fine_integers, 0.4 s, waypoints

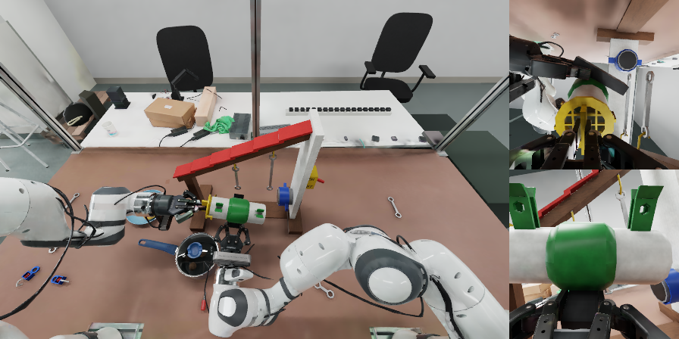R 404 80 203, 99 -8 15, -4 -97 -22, 40. L 417 191 288, -2 -100 -4, 100 -1 -7, 7. Camera 69 1 930, 63 0 -78, 0 -100 0
40416,8044,20277,-19526,3016,-22963,4050,41739,19126,28805,12140,12854,-12575,681

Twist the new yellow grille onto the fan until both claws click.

40284,8259,20432,-19500,2939,-22983,122,41724,18353,28414,12208,12877,-12573,31
